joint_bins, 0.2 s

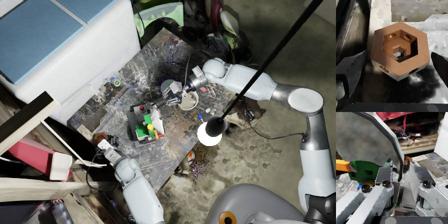R joints -127 -40 79 59 102 6 -57, 702 -224 245, 48 84 -26, 87 -50 0, 18. L joints 146 92 -72 -33 -143 14 -14, 884 18 26, 78 -14 -61, -18 -98 -1, 81. Camera 483 17 1099, 17 -28 -94, -85 -53 0

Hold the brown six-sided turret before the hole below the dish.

128 128 128 128 128 128 128 52 128 128 127 128 129 128 128 110
